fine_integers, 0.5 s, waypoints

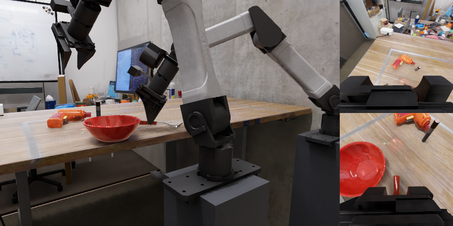R 376 163 33, 35 42 -84, 77 -64 0, 14. L 484 376 211, 74 19 -65, 26 -97 0, 45. Camera -309 571 202, 80 -57 -18, -58 -82 0
37619,16321,3279,-25369,-11819,-7604,1363,48403,37556,21084,-27339,-3559,-12655,4530

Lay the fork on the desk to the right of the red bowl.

37022,16316,1831,-25482,-12008,-7249,0,48381,37531,21102,-27346,-3553,-12654,4634
